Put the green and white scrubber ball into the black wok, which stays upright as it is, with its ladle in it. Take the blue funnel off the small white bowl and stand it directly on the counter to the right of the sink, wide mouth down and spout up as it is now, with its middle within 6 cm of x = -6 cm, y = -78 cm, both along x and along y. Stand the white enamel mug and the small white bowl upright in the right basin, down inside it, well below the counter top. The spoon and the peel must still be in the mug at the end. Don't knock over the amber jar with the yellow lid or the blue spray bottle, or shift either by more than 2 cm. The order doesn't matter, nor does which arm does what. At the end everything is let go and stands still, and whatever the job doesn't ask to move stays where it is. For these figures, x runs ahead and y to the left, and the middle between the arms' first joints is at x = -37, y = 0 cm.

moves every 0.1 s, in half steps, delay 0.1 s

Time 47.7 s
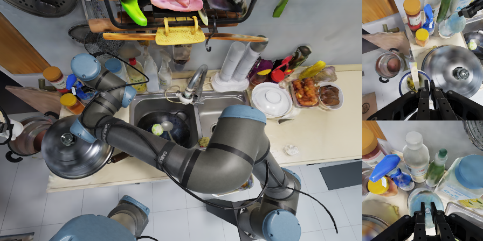C566 R423670363475589539584499555015 L371639302504596527599500485006

R626488418501512502490 L553500503500494500493
R635494413501514502490 L598504506500490500493
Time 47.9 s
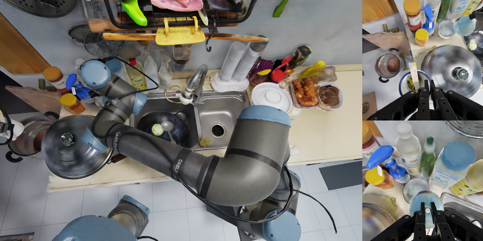C566 R434668356476589540586500552015 L373639302504596528599500486006

R635494415500514500490 L624506508500486500493
R638494416500516500490 L651508508500484500493
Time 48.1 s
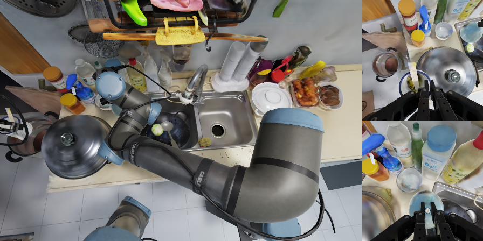C566 R447668349478589541588500548015 L382639302503596528599500489006

R638494418500516500490 L659510508500482500493
R640496424502516501490 L663514507500482500493
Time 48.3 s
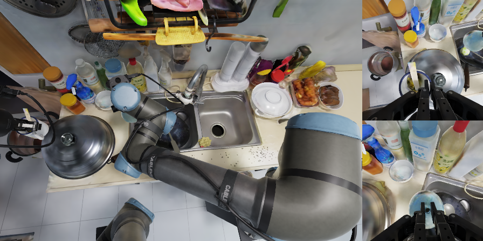C566 R460668341480589542590500543015 L396640303501596528600500495006

R641496428502516501490 L663518507500480500493
R645496433501516502490 L661524507501480502493
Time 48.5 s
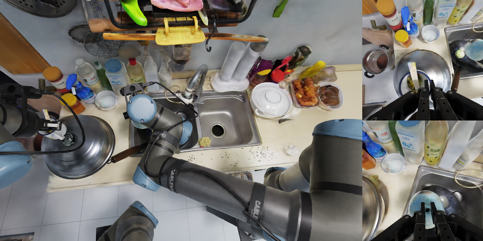C566 R473668334483589543592499539015 L411641304500596528600500501006

R646494437500518500490 L661528507501478502493
R651498446500518500490 L661534505499476502493
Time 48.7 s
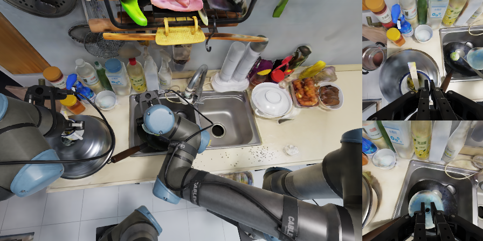C566 R486668328485588544594500534015 L426643305497596528600501508006

R652498452500520500490 L661538505498474501493
R656498463501520502490 L658546504498474501493
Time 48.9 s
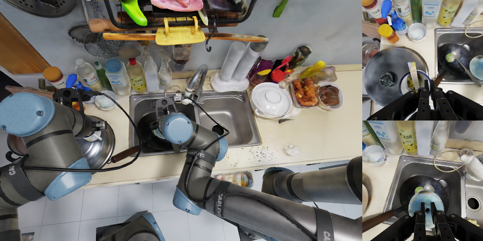C566 R500668323488589545596499528015 L440646305494596527599501516006

R658498471500520500490 L656550505500474500493
R659498481500520500490 L654556503501472502493
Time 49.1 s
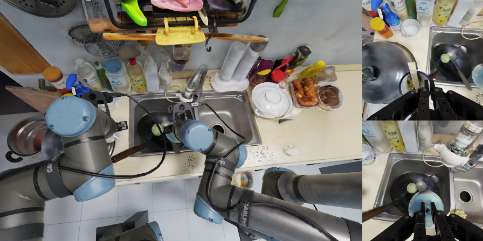C566 R515668320490589545598500522015 L455650306492596527597502524006

R660500485500522500490 L652560504499470502493
R662500490501524502490 L652566504499470502493
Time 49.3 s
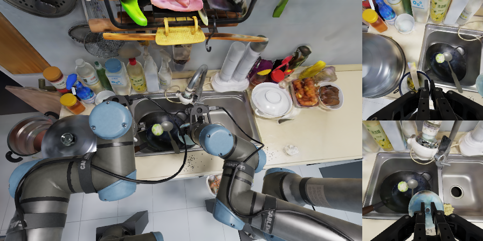C566 R529668318493589546599499516015 L469655306489596526595502533006

R661502495500524500490 L650568505499470502493
R663502499500526500490 L650568505499470504493
